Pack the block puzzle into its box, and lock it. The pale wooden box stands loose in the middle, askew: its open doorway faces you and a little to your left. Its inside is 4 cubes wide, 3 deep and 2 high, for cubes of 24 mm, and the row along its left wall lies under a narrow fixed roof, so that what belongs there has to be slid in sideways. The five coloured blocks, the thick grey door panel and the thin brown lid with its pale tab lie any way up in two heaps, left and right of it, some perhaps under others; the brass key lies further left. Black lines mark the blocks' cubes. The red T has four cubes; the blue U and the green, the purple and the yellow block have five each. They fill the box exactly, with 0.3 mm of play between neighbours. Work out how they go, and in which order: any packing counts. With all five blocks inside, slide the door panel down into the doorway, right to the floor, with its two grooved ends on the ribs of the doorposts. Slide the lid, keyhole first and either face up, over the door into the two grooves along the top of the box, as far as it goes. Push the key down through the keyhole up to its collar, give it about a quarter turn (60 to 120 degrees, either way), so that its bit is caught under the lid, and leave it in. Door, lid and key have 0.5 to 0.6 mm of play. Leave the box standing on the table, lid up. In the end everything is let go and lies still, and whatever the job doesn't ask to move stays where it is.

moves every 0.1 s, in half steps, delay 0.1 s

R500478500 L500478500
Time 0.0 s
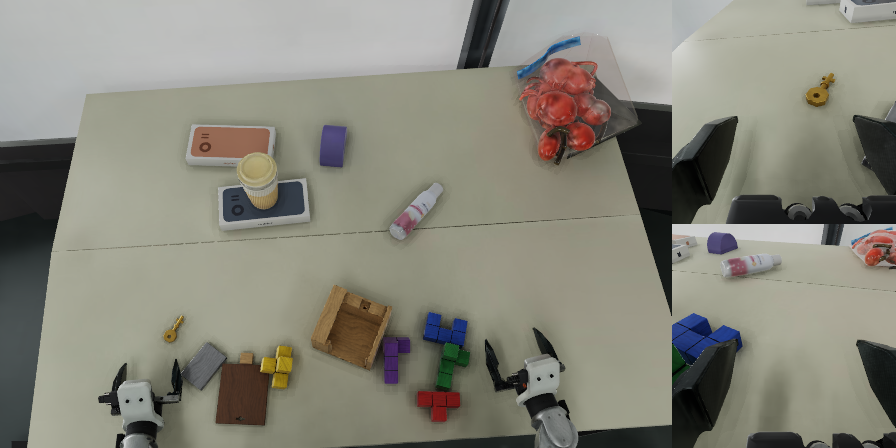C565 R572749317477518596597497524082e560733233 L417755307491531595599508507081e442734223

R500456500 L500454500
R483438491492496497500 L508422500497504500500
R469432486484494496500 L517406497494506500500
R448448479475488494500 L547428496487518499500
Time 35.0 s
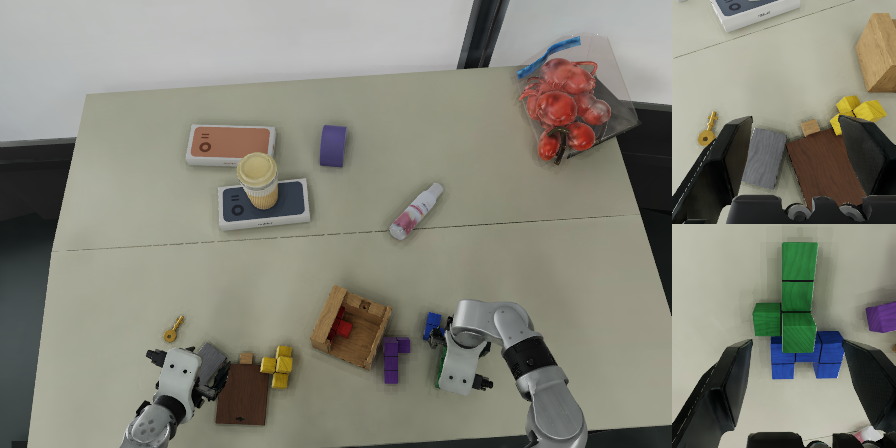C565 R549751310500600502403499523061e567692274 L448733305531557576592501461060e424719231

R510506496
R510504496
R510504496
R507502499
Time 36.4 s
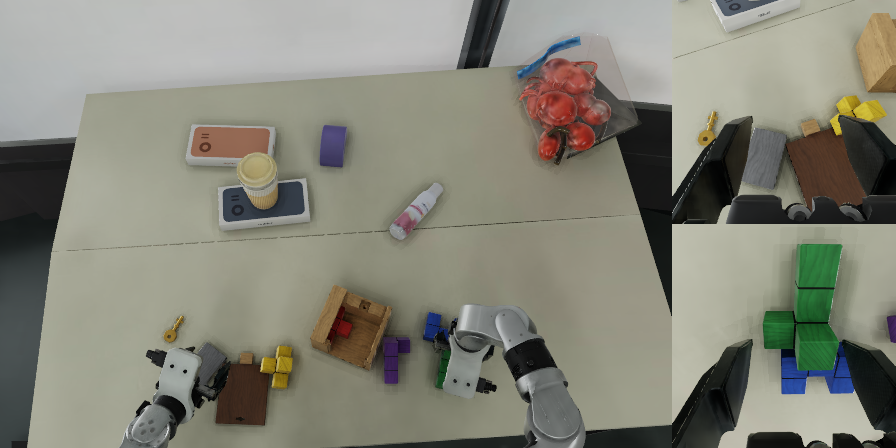C565 R551757310499600501403499524061e566695274 L448733305531557576592501461060e424719231

R499522501
R501518501
R500518500
R499518501
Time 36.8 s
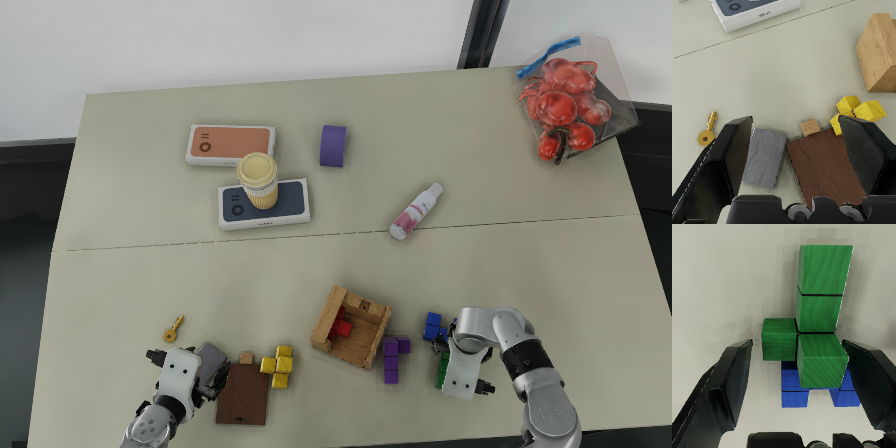C565 R551760309499600501403499524061e566696274 L448733305531557576592501461060e424719231

R499518501
R499512501
R499506501500500500473
R499502501500498500473
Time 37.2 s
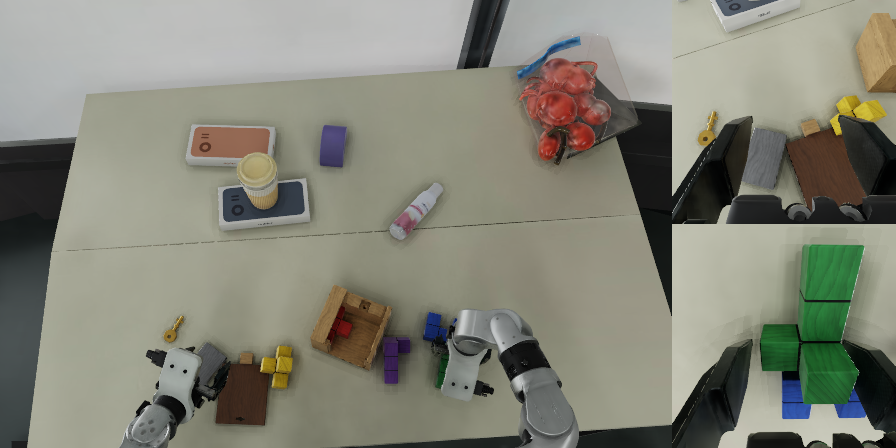C565 R551762310499600501403499524050e566697275 L448733305531557576592501461060e424719231

R499502501500498500484
R499502501500498500487
R499502501500500500487
R497502500500500500487
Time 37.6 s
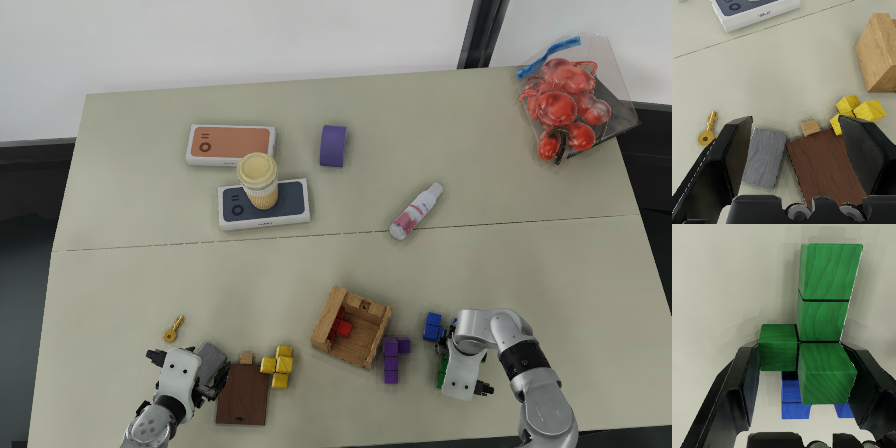C565 R551762310499600501403499523048e566697275 L448733305531557576592501461060e424719231

hold
hold
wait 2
R500478500
R500452500
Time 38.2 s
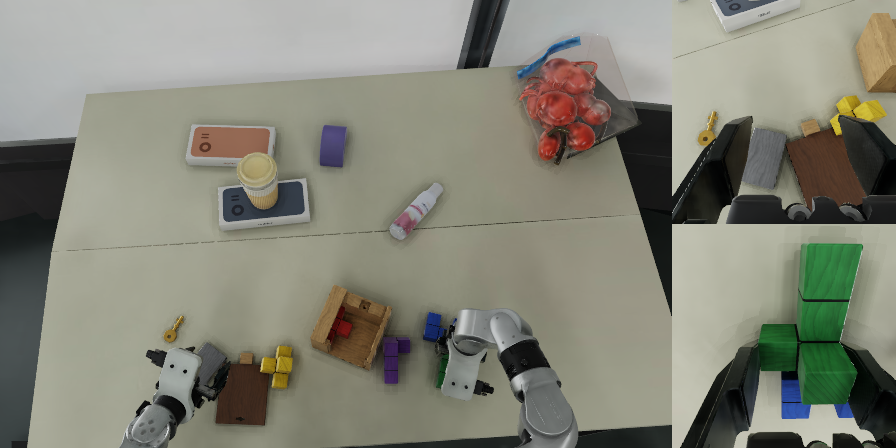C565 R551760310500600502403499524048e566696274 L448733305531557576592501461060e424719231

R501440493499514501490
R504446484499526501490
R504466482499538501490
R503482483500542503490
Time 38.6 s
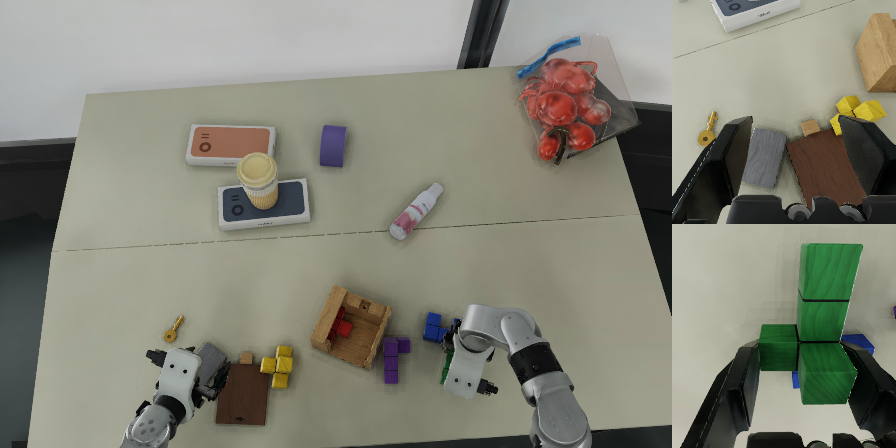C565 R553752308501600501408500540048e569693271 L448733305531557576592501461060e424719231

R504492484500544503490
R507496482497546503490
R507494482497546503490
R509494480500546503490
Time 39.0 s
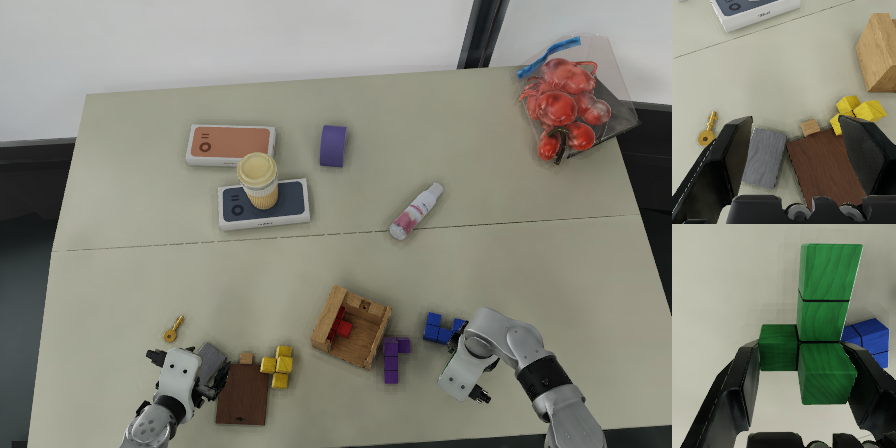C565 R555752305501600501423500563048e572691266 L448733305531557576592501461060e424719231

R510494482500544503490
R509496483500544503490
R507494484500544503490
R509494483499546501490
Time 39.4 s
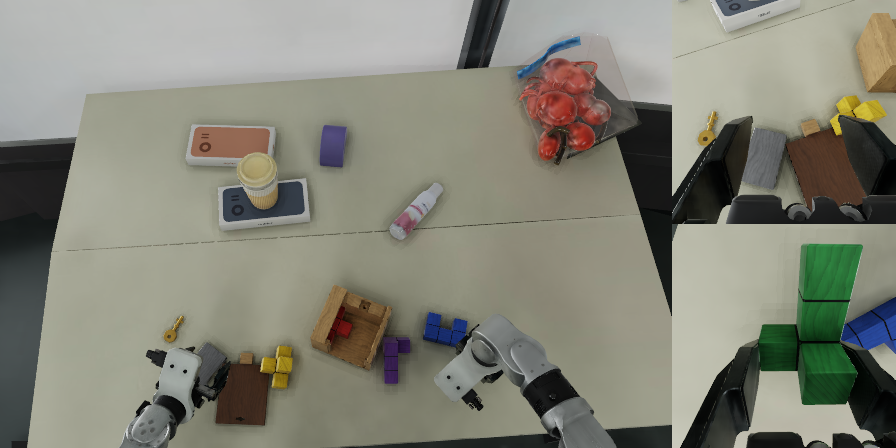C565 R557751302501600501443500582048e575690262 L448733305531557576592501461060e424719231

R509494483499546501490
R510494484500546503490
R510494484501546501490
R510494484501546501490
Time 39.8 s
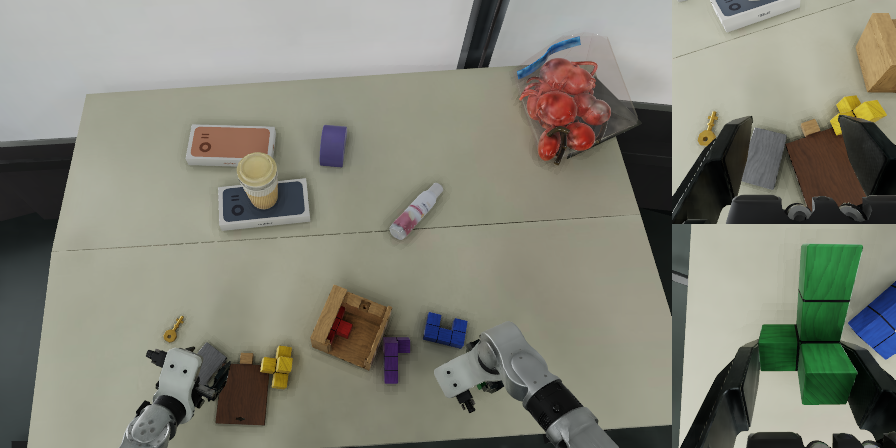C565 R559751299501600500464500593048e576689260 L448733305531557576592501461060e424719231

R510494484500546503490
R511494483500546503490
R510494484500546503490
R511494483500546500490
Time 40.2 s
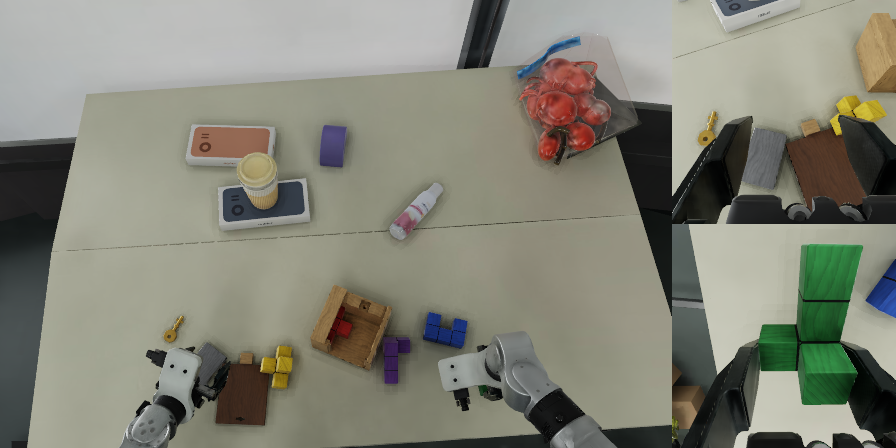C565 R560750296501600500491500600048e577688257 L448733305531557576592501461060e424719231

R511494483500546500490
R511496483500546500490e506506486
R511502483500546503490e506508489
R511504489501544501490
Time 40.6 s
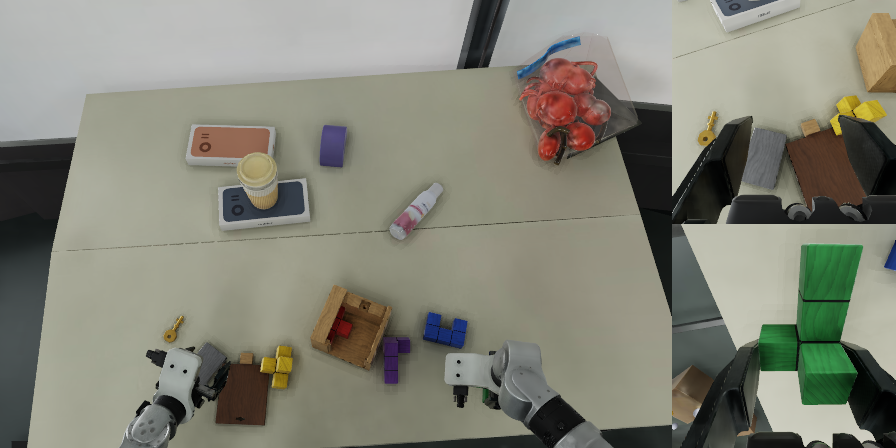C565 R563751292501600497520503598048e577688256 L448733305531557576592501461060e424719231

R507510499504528501490
R506522497503516500490
R500524500
R500520503
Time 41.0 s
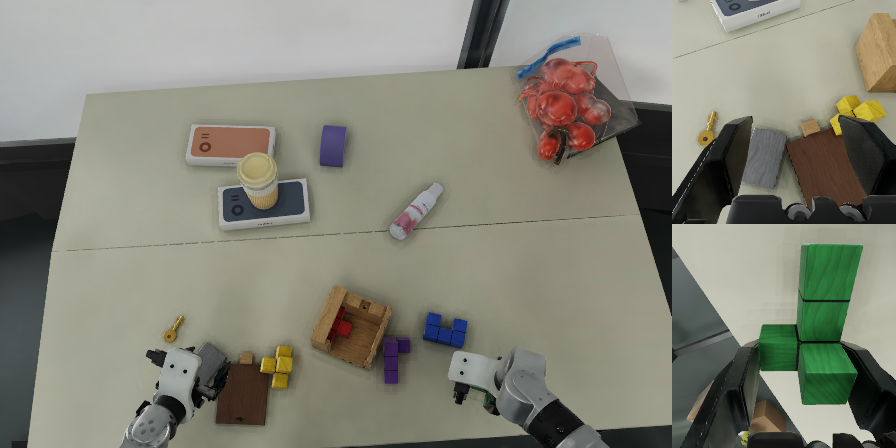C565 R563755291501600499532501595048e577690256 L448733305531557576592501461060e424719231

R500516503
R500516503
R499516501499502501490
R500516500
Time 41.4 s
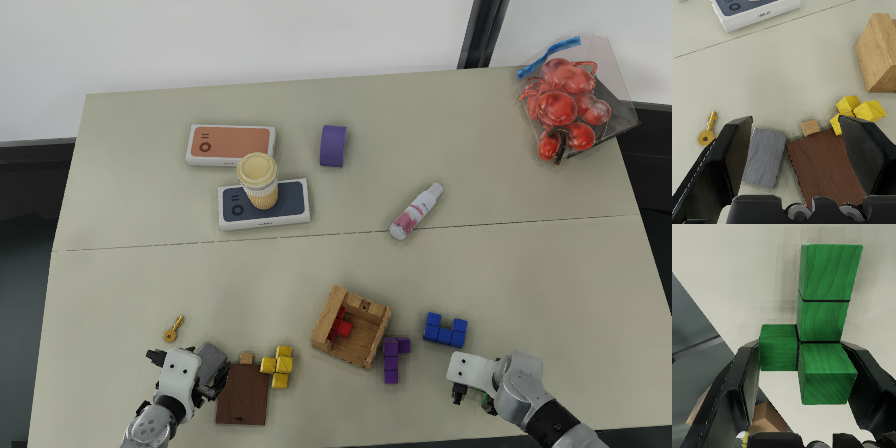C565 R563757292501600499533500594048e577691256 L448733305531557576592501461060e424719231

R501512499
R503508497
R500504497
hold
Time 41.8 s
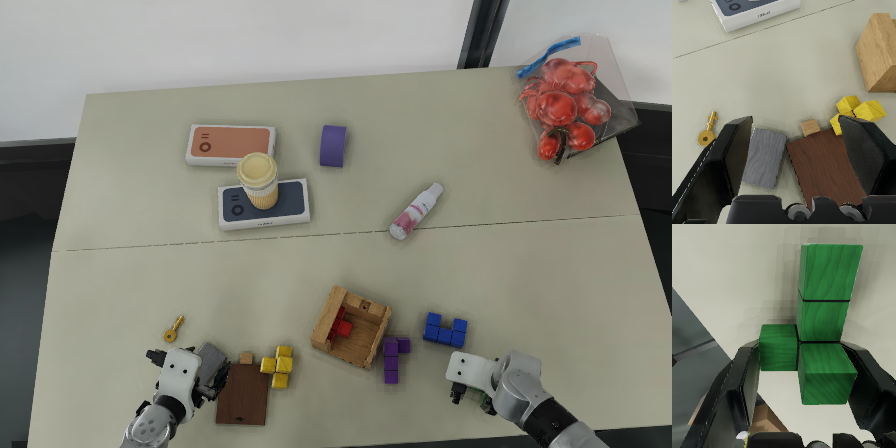C565 R563759292501600499534501594048e577692257 L448733305531557576592501461060e424719231

hold
hold
R499504499501498501490
R499508499504498501490
R500510500
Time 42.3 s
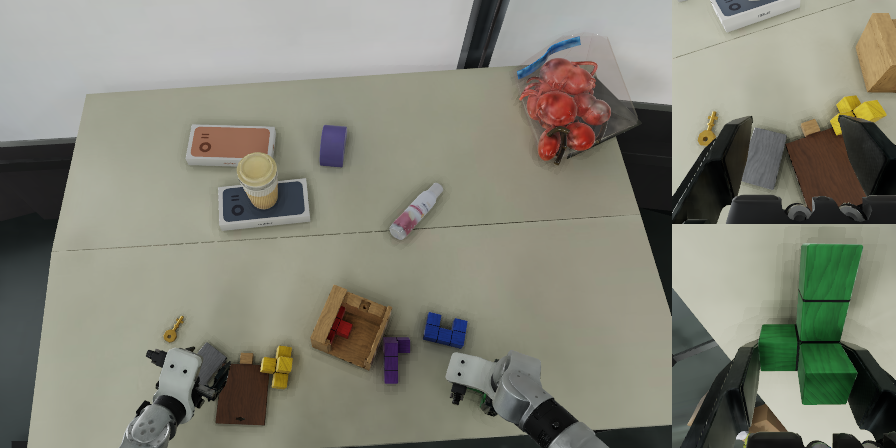C565 R563760292501600499533500594048e577692257 L448733305531557576592501461060e424719231

R499508501
R500508506
R499510504
R500506503
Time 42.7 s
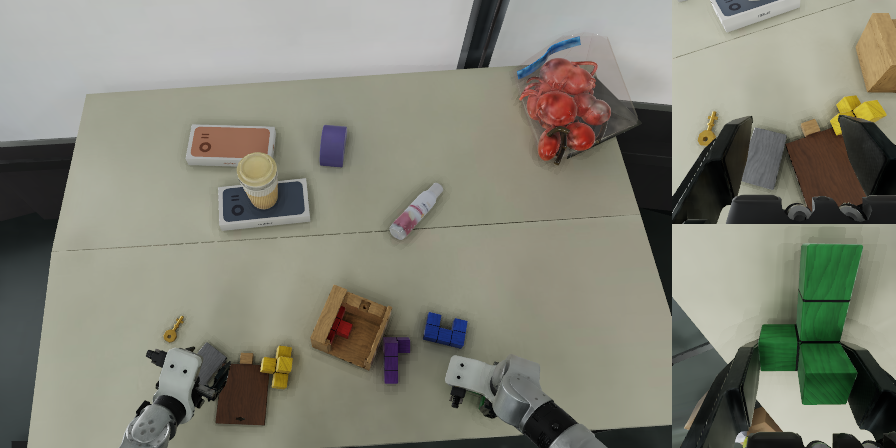C565 R563762292500600500533500594048e577693256 L448733305531557576592501461060e424719231

hold
R500500500
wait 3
R500500500500500500514
R500500500500500500514
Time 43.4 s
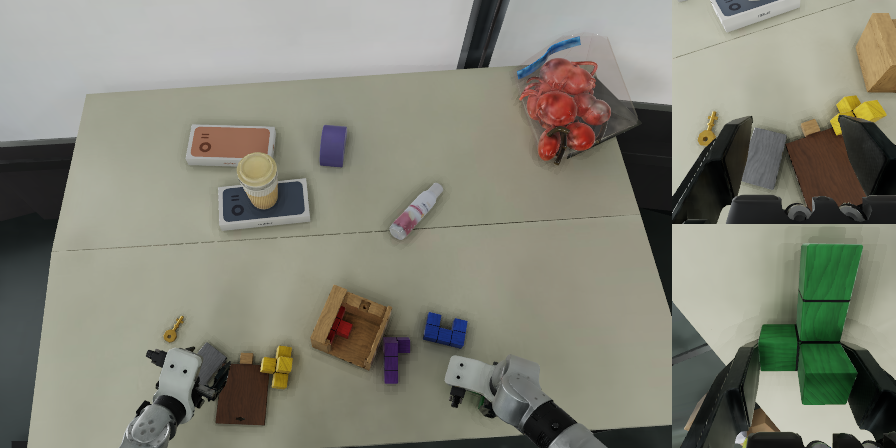C565 R563762292500600501533499594050e577693257 L448733305531557576592501461060e424719231

R500500500500500500510
hold
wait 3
R500472500
R500446500
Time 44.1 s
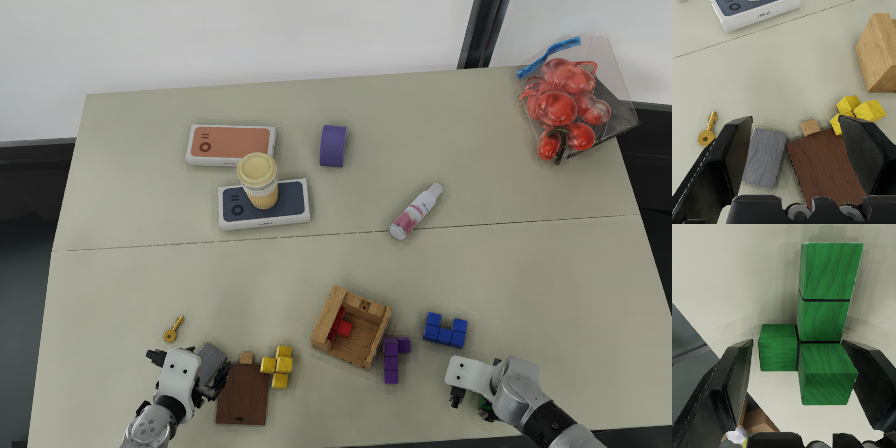C565 R563759292501600501533499594060e578691255 L448733305531557576592501461060e424719231

R503424500503500508500
R504418499504500518500
R507442501510498533500
R504466507515496541500
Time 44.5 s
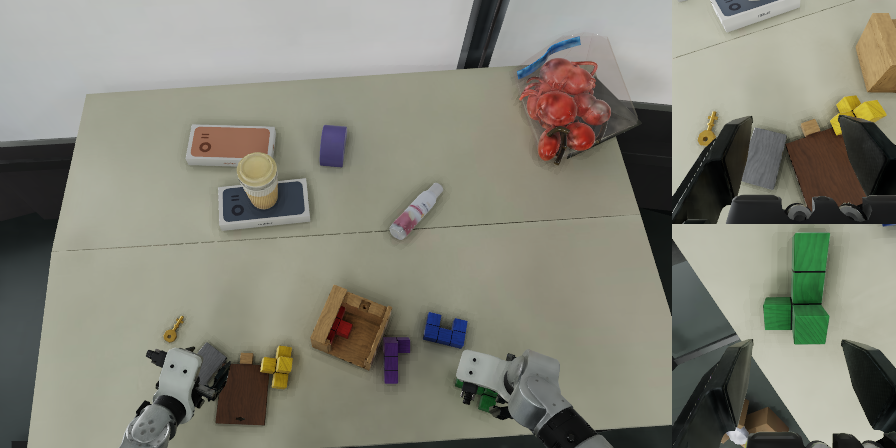C565 R566748291489599504534500594060e578685250 L448733305531557576592501461060e424719231

R506484509517498543500
R504486513517498540500
R506490509513498533500
R510490504511500531478
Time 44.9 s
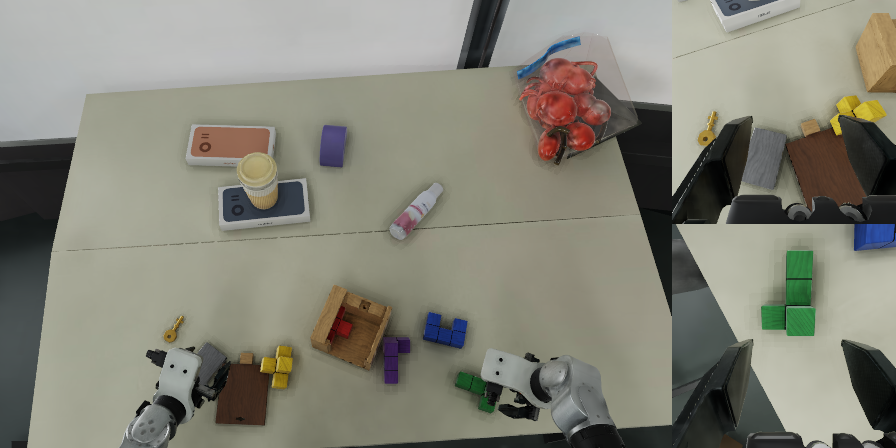C565 R566746293470595511533499594060e578683246 L448733305531557576592501461060e424719231

R514490503513500533478
R514490503513502530487
R510492504508502517500
R503494503503502508500
